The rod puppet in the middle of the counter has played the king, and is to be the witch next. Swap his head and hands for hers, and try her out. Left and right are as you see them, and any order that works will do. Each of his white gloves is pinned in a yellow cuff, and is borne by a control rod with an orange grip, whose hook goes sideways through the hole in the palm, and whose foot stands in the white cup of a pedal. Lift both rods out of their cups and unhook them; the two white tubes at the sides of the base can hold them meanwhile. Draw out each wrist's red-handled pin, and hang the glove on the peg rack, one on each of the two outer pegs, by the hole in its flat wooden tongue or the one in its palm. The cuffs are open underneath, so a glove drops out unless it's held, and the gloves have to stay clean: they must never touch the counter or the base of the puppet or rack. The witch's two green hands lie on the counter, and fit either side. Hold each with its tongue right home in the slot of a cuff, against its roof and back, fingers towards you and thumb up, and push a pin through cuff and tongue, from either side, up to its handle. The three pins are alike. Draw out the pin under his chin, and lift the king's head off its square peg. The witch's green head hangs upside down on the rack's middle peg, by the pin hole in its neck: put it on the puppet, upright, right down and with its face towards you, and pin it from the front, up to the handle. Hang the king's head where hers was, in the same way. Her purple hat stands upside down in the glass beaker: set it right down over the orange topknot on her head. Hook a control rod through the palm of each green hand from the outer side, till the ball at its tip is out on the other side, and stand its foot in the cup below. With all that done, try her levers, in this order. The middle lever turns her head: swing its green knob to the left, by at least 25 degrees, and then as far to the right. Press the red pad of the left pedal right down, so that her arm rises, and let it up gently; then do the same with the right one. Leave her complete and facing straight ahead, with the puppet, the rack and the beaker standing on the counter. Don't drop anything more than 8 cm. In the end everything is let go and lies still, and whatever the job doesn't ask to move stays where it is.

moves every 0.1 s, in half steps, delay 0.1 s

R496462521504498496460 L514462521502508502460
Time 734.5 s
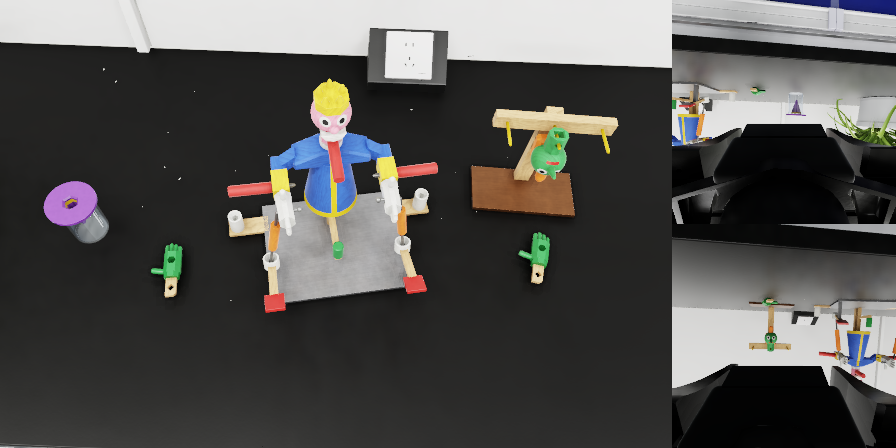C561 R577673267497525597400504496086 L427678261494533594400503492086

R492422539507496489460 L527426541504516502460
R487390564513494487467 L539392566512524503467
R483370580518492484487 L548368585520524502485
R474380593520488482500 L553376597522524502495
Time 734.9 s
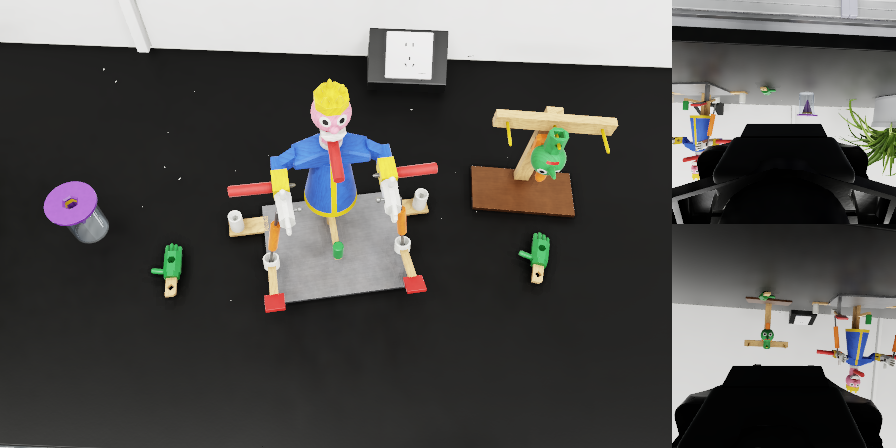C561 R575666273495527596400507493041 L431672267501536593400502501041

R469390600520486482500 L556386603524522501500
R466412594521484486500 L553404597522518502500
R465430588519484488500 L550418589522516502500
R465442580515484492500 L547430581520514500500
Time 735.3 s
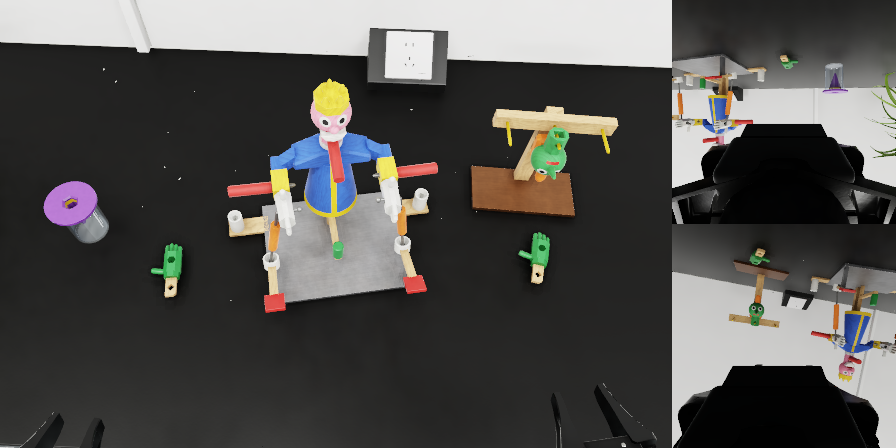C561 R570653289490522597402516486039 L439660282512532594401500513039

R466452578513484494500 L549440579520512500500
R464460578514484496500 L553444579520512500500
R464464578514484496500 L553446579520512500500
R464468576514484498500 L555450576520510500500
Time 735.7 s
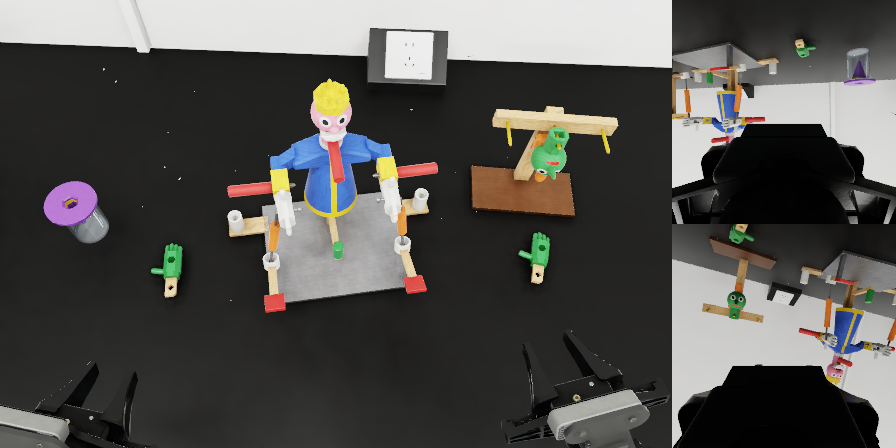C561 R564652302481522596405520477039 L447659295518531593402498520039

R464472576514484500500 L557454576522510500500
R464476572514482500500 L556456572522510500500
R465482570514482502500 L558460570524508499500
R465484568513482505500 L560462570524508499500
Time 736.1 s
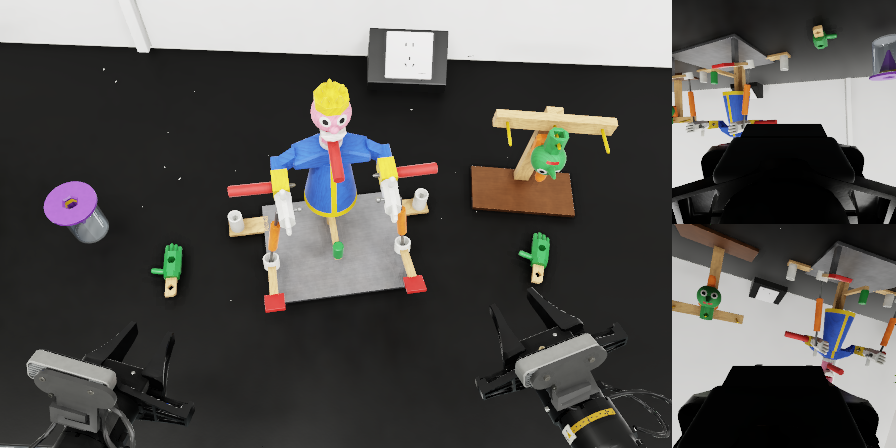C561 R557656315471523593408521467039 L455661306523530592403496526039

R465486564513484505500 L560464566524508499500
R465488562513484507500 L559466564524508497500
R462490558513482509500 L561466562524508497500
R460488557515482508500 L561466560526508497500
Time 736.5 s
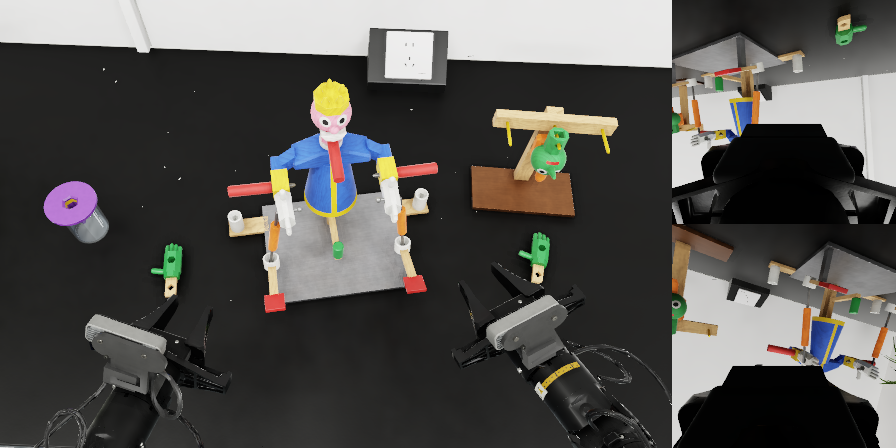C561 R550663326461524589412519456039 L464667317527529592405493530039

R460490555515484510500 L561466558526506497500
R462488553515486510500 L561466558526506495500
R465484548515486510500 L556460552526506495500
R475466533515490508500 L543446540525504493500
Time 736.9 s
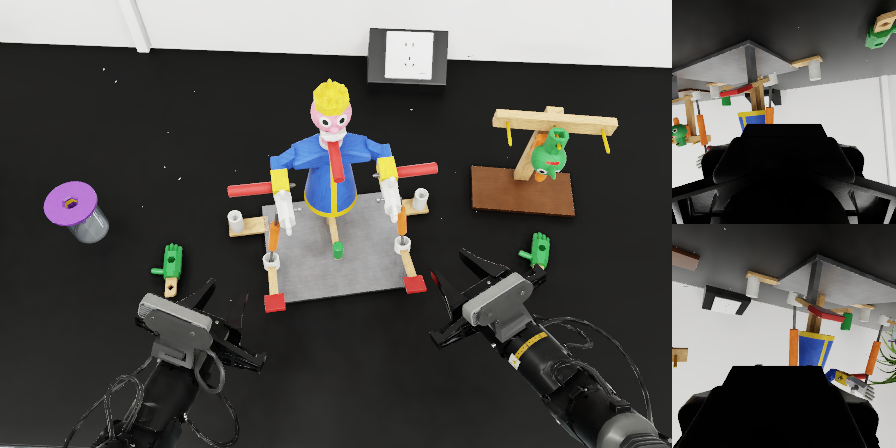C561 R543674335452525584416515448039 L473676325530529591406490534039

R477456529517492508500 L536438534525504493500
R477448529517494508500 L534432534525502493500
R479446528517496508500 L532430533525502493500
R483444524517496508500 L527426529525502493500
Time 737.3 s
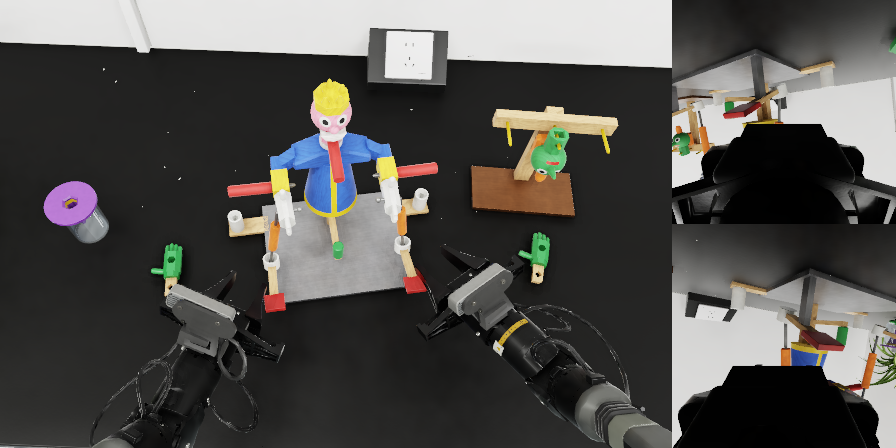C561 R539680339447525581418513443039 L478681330531528591407488535039

R486440520517498508500 L525422525525502491500
R490432517519498506500 L520416520523502491500
R490428515519500506500 L518414520523502491500
R492424517519500506500 L517412522523500491500
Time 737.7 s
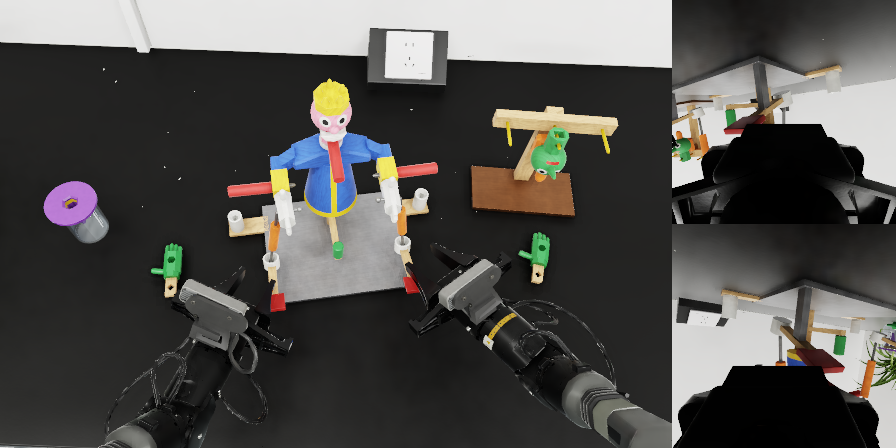C561 R537683341446525580420511442039 L480684333531528591408487536039

R490424519519500506500 L517412524523500491500
R492424521519502506500 L515412525523500491500
R494424517519502506500 L514412521523500491500
R497424512517502506500 L512412515523500491500
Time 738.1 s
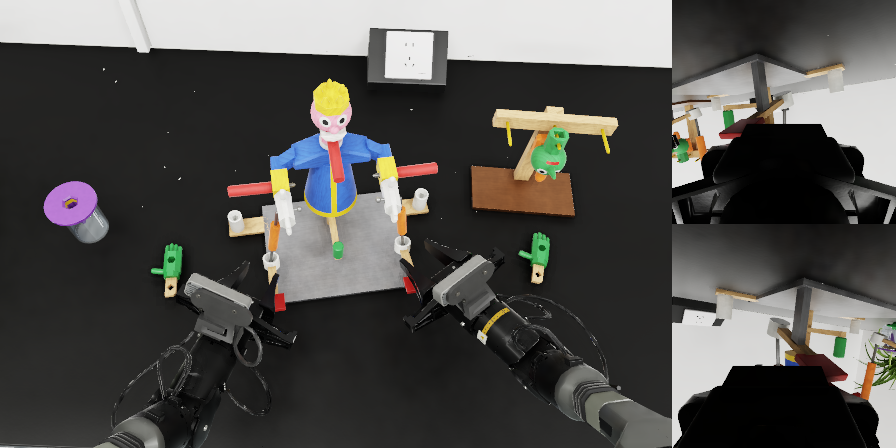C561 R535684343444524579420512441039 L481684335531527591408487536039

R501422512517502506500 L509410513521500492500
R503422510517504506500 L509408511521502492500
R503422510517504506500 L509408509521502492500
R503422510519502506500 L509410509521500492500
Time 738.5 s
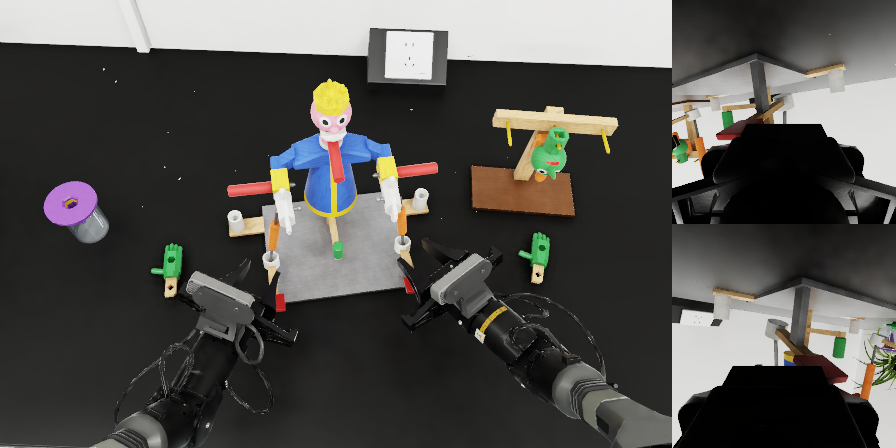C561 R534684343444524579420511440039 L481684336531526591407487536038

R503422510517504506500 L507410509521500490500
R503428508517504504500 L507418507519500492500
R503440506513502505500 L506434503515500492500
R504466502508502503500 L504458502510500497500
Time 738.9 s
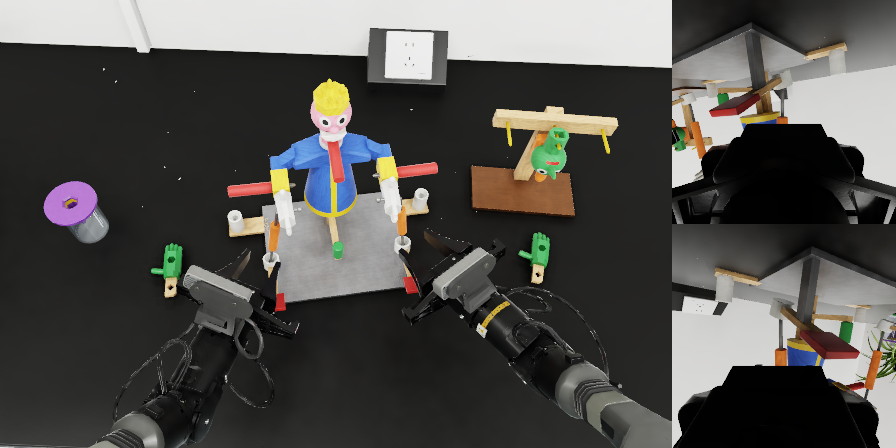C561 R534677344445519581420513442039 L482677337532520593407487535038

R502488500 L502482500
L500496500
hold
hold
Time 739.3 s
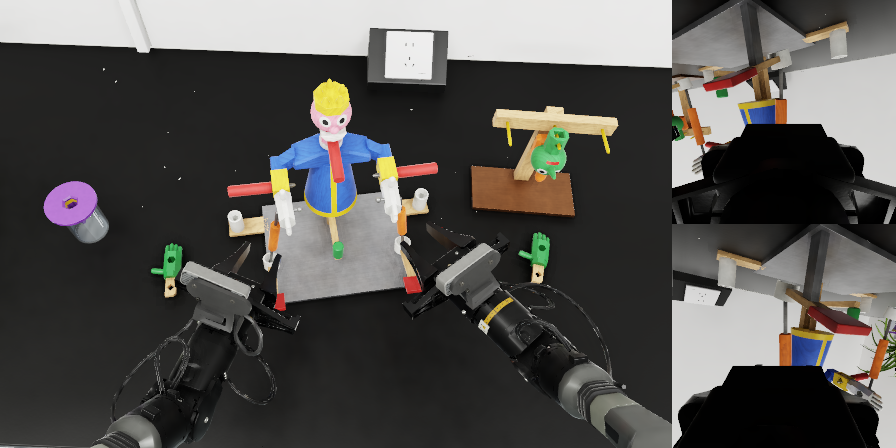C561 R534674345445517582419513443039 L483674338532517593407487535038

hold
R491502509 L507502509500502500500
R482504518 L514500521
R486504518 L514504519
R486510522 L512514521
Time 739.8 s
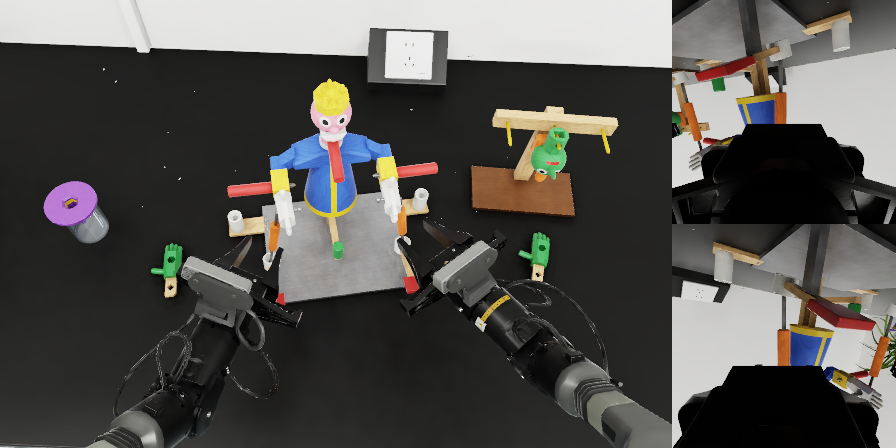C561 R533673346444515582419514442039 L484671340532514594407487534038

R488516523 L512522519494502503500
R488516523496500496500 L512524521494502503500
R494514519 L507522513494502503500
R494512517 L505520511
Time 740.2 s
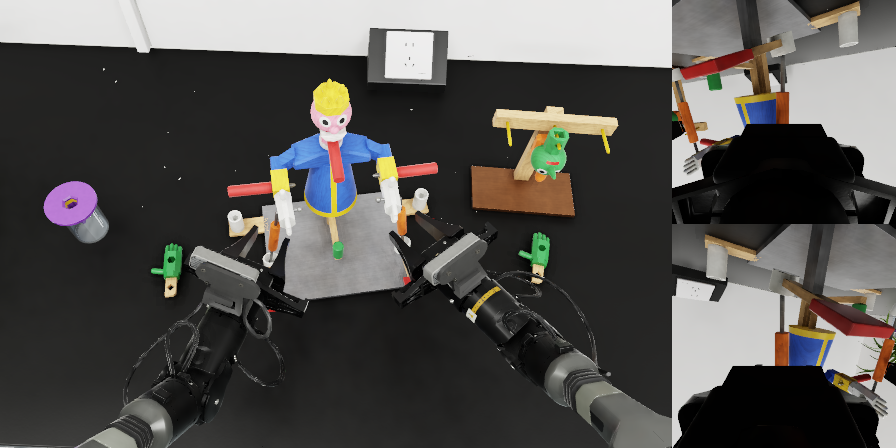C561 R531673349444515582419514442039 L485672343533514594407487534038

R490512515 L506518513
R488514515 L506516515
R488514517 L504518518
R492512515 L504518514
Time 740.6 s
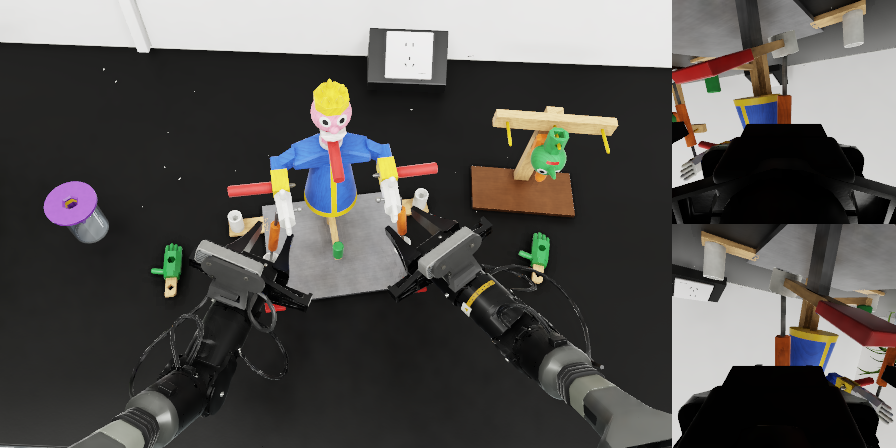C561 R529674351444515581420515442039 L487672345533514593407487535038

R497510510 L501516508
R499508506 L496514504
R501508506 L496512502
R501508506 L496512502
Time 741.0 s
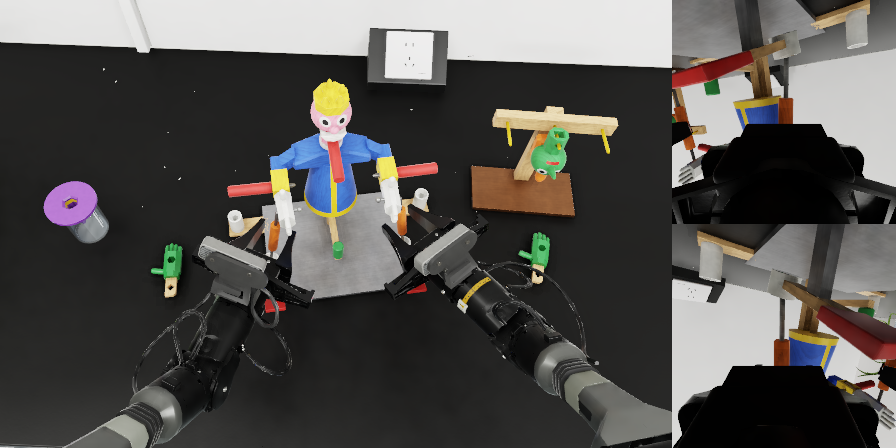C561 R528674352444516581420515442039 L487673346533514593407487535038

R501508506 L496512502
R500506502 L496510502
R500504500 L498508502
R498502500
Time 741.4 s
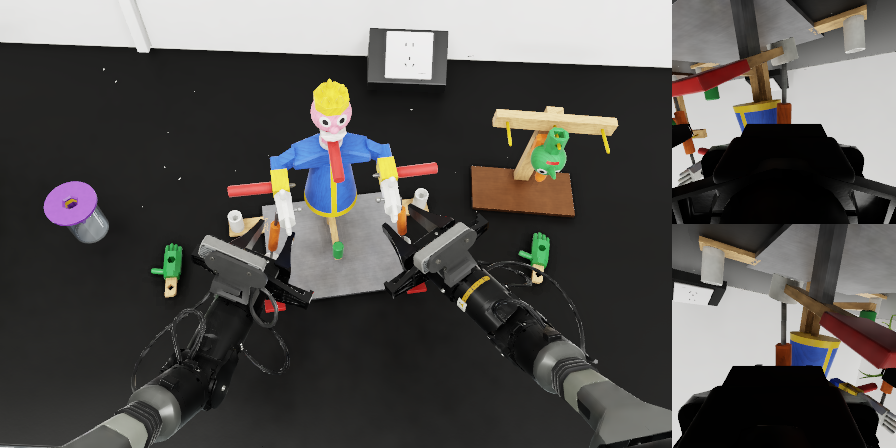C561 R529675353445517582420514442039 L487674347533516593407487535038

hold
hold
hold
hold
R500500500502500500461 L500498500502500500461
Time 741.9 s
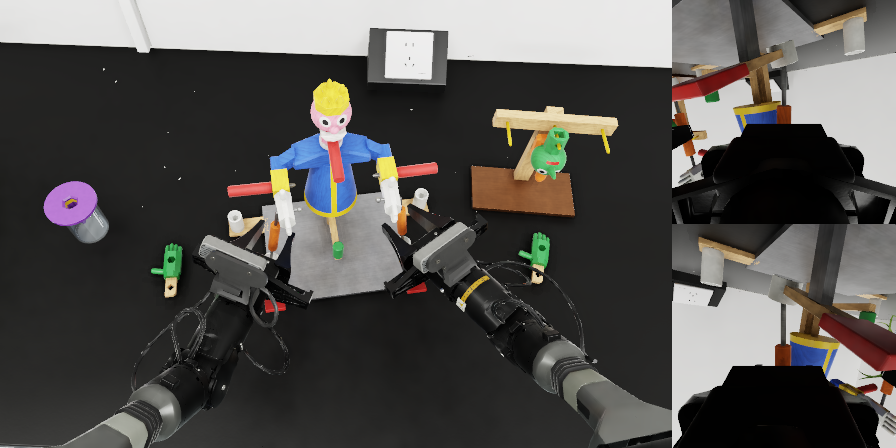C561 R528675353445517581420514442039 L487675347533517593407487535038

R500500500500500500461 L500498500502500500461
R500500500500500500477 L500498500500500500477
R500500498500500500488 L500498500500500500487
R500500498502500500488 L500498500502500500487
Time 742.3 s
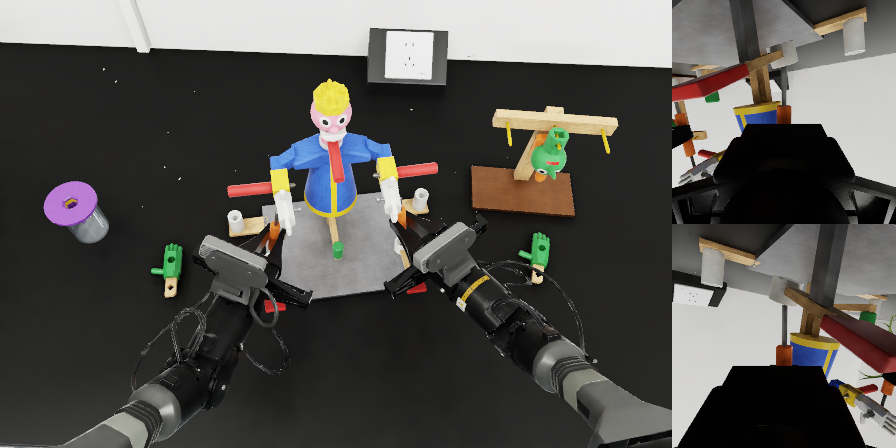C561 R528675353445517582419514442013 L487675347533517593407487535013

R500500498500500500488 L500498500500500500487
R498488500 L500486500
R498476500 L500476500
R504466502 L496466500
R508458503 L494456501
R519460506 L484460500
R527466507 L473470497
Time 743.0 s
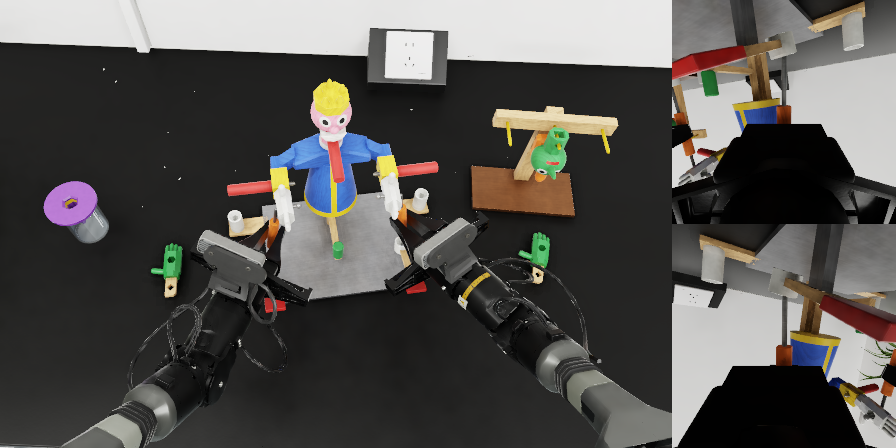C561 R529673353444519581420513442013 L486671347533518593408487536013

R533484506 L473488495
R535496506 L475506493
R529506507 L483518494
R523520506 L489522495
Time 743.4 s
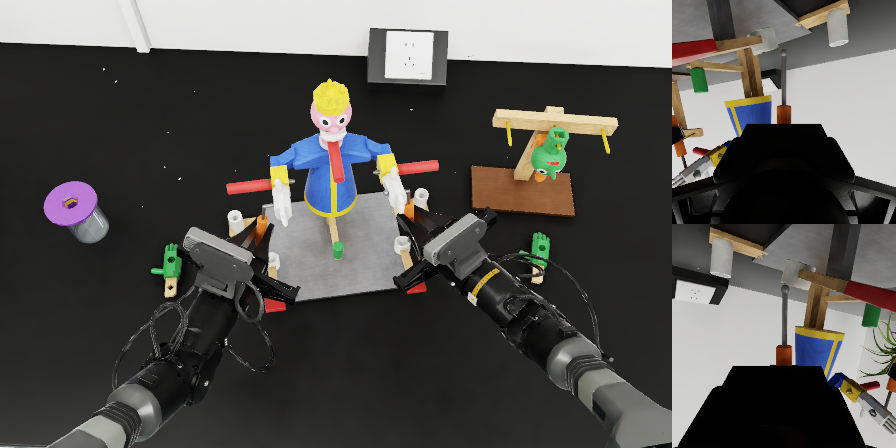C561 R532672353444518581420514441013 L482672346533518592408486536013

R516530502 L494526497
R516534502 L494534497
R523532504 L486530498
R529526505 L479526496
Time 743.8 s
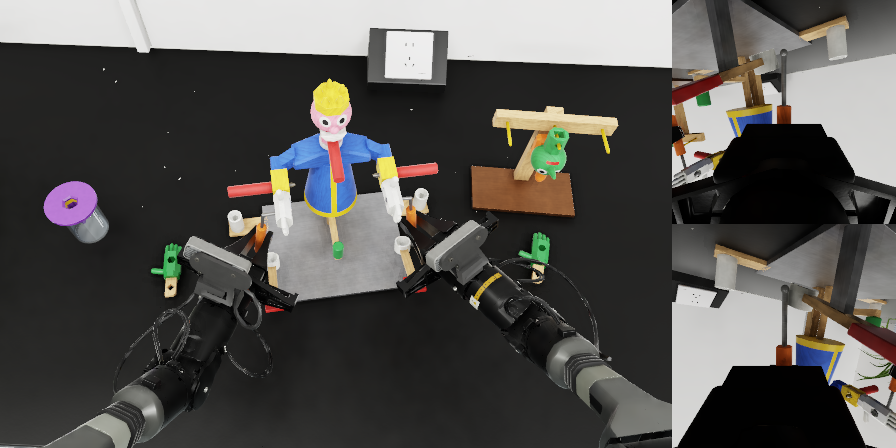C561 R532677353443518580421515440013 L482676346534518592408486536013

R539514506502506504490 L471514495
R545504507502506502490 L465506494
R560486512498498504490 L451488493499508492490
R570472514493490507490 L439472493497516488490
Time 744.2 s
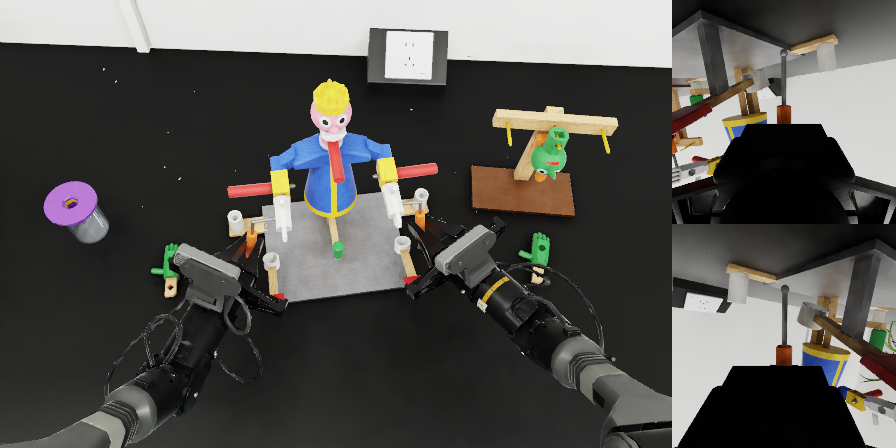C561 R537679354444518581420515441013 L478679345534518592408486537013

R548458535492488515490 L450456520500514482490
R518450554494492523490 L469450544502508478490
R499464564496496521490 L486464560502502480490
R495480563498500514490 L493484561498500486490
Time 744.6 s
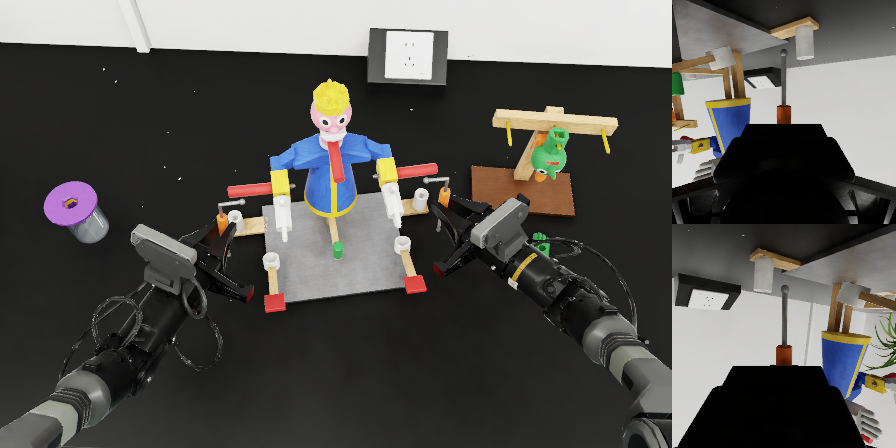C561 R543673362438515577423506437013 L470671351542512590410495543013

R498490557497502508490 L490502553497498492490
R502494538 L488506536496498496490
R502494532498504502490 L491502529
R499494530498506502490 L495498529
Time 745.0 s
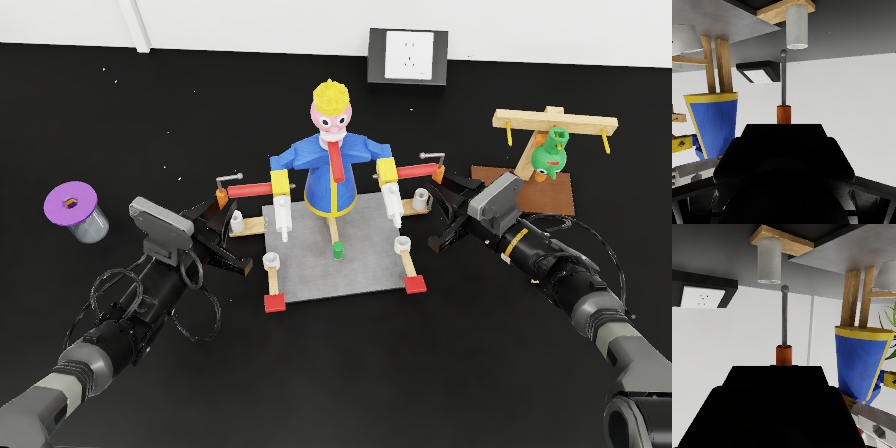C561 R541673368436514576424503435013 L469672358543512589410497544013

R499492530498506502490 L497496528498496496490
R501490528498508502490 L497498525498496496490
R503488526498508502490 L496496523498494496490
R505488526500508502490 L496496521500494496490
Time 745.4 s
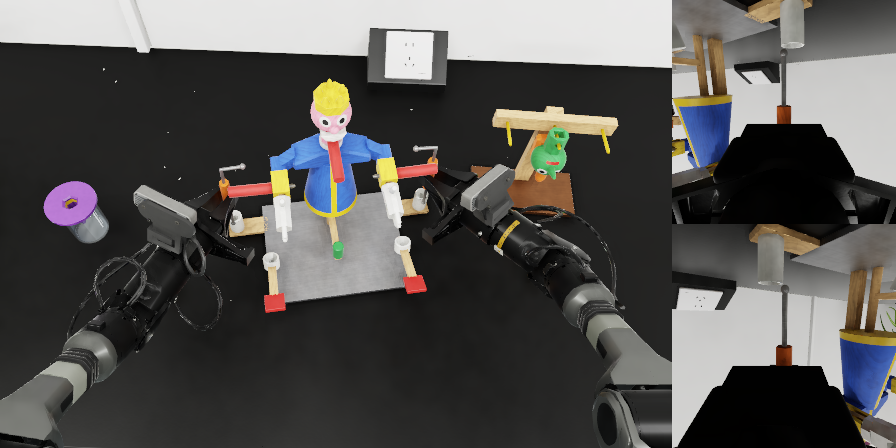C561 R539674372436514575424503435013 L470673362544513589410496544013

R505488526500506502490 L496494521499496494490
R505488526500506502490 L498492520499496494490
R508486519500508502490 L496490515497496494490
R512484515500508500490 L495490509498496496490
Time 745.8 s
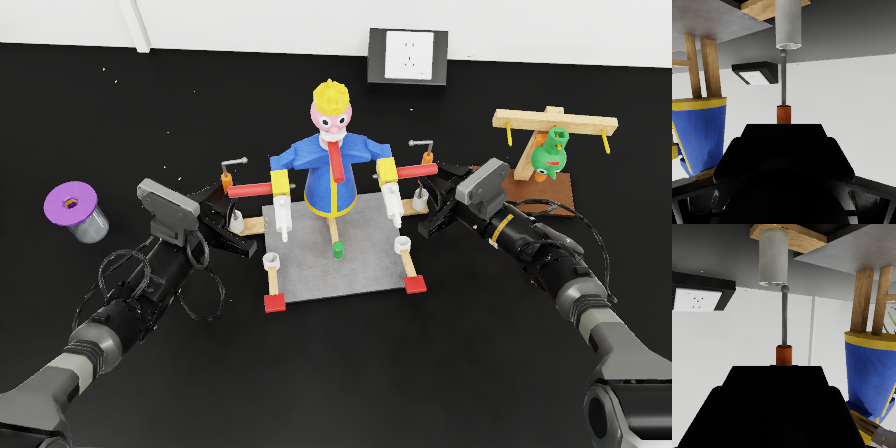C561 R538675374435514575425503434013 L470673365543512589410497544013

R513484511500508500490 L494490505
R513484511500508502490 L494490503500496496490
R513484511500508502490 L494490503500496496490
R513484511500508502490 L494490503500496496490
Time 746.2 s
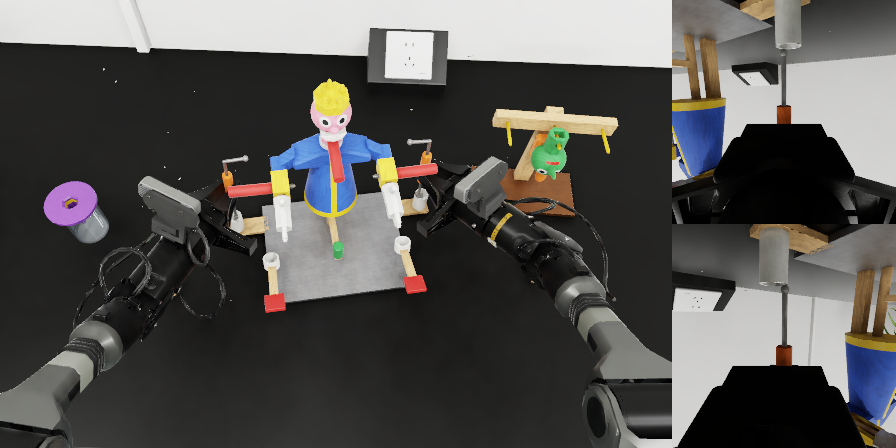C561 R538675375435514575425503434013 L470673365544513589410497544013

R513484509498508502490 L494490503500496496490
R509486507500506502490 L494490503
R506484503 L496490500
R502486502 L498490500
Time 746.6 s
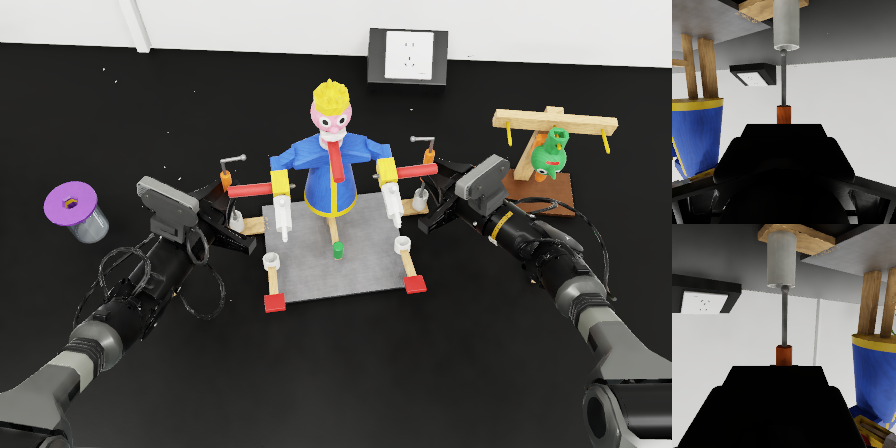C561 R539675376438515577423503437013 L469674366542513590410498543013

R500490500 L500492500
R500496500 L500494500
L500496500
hold
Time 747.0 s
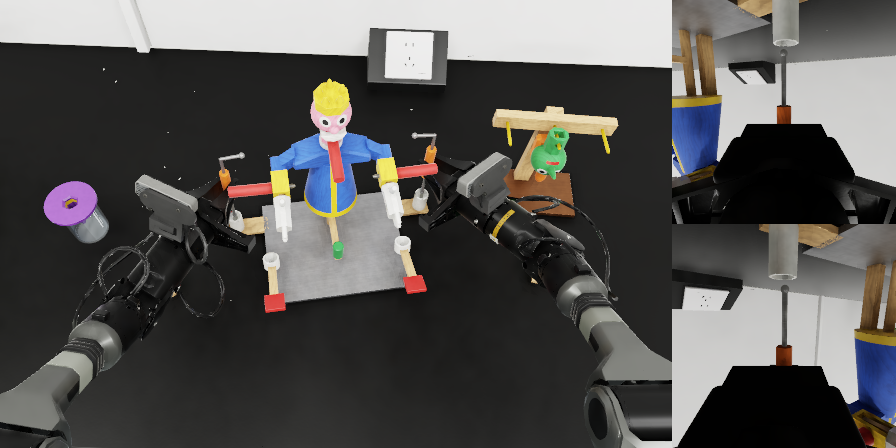C561 R539673376438514577422502437013 L469673366542513590410499543013

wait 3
R504504500 L500504500
R508508501 L500508500
R506512501500502500490 L500512500
R504516502 L500516500
R504514502 L500514500
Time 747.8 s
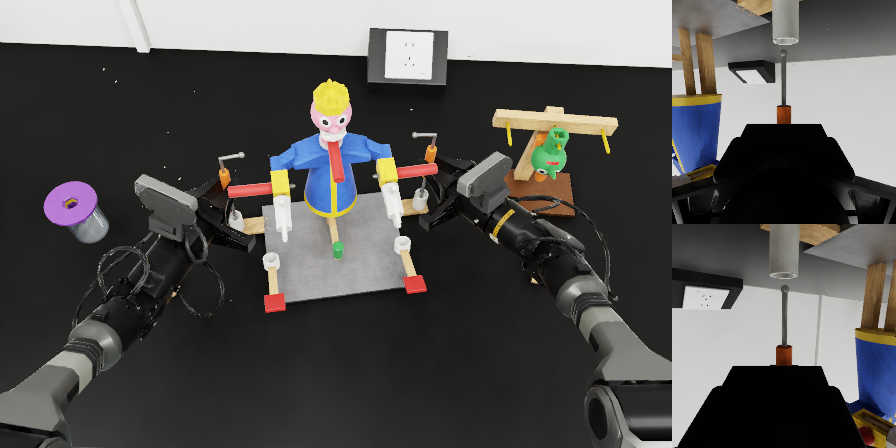C561 R540673376438514577422503437013 L469672366542513590409499542013

R502516500 L500514500
R502518500 L500514500
R502518500 L500512500
R502518500 L502512500
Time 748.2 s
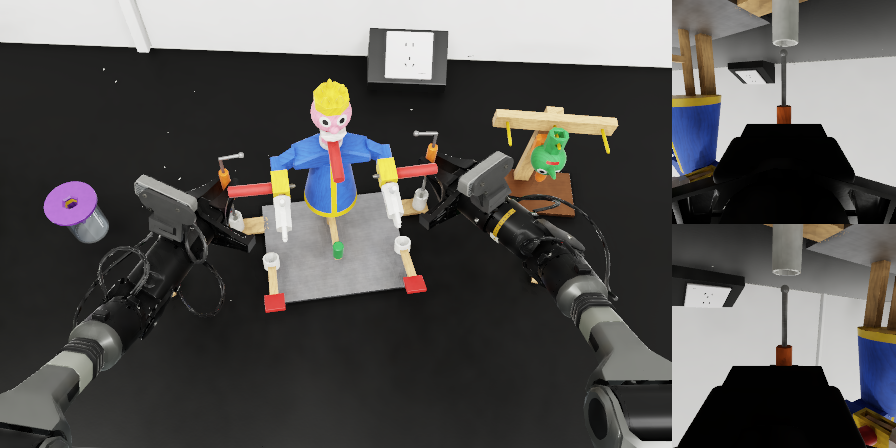C561 R540673377439513578422503438013 L469673366542513590409499542013

R502518498 L500508500
R502514498 L500504500
R502510498
R502506498
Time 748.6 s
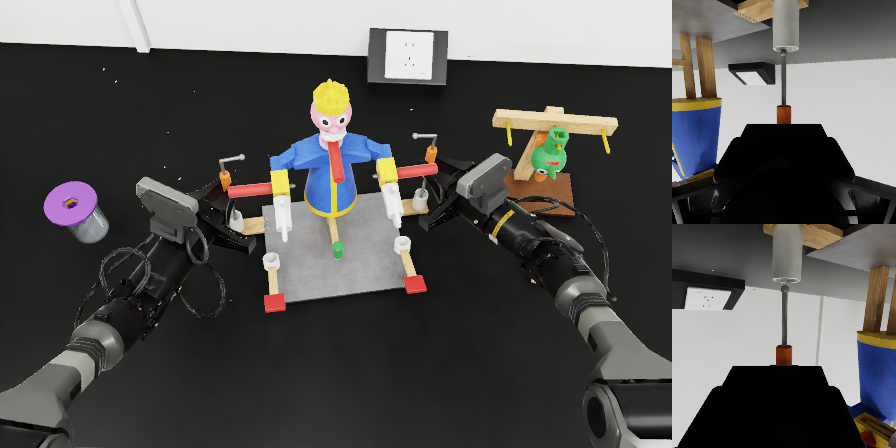C561 R540674377439514578422503438013 L469674366542513590409499542013

R502506498
hold
hold
hold
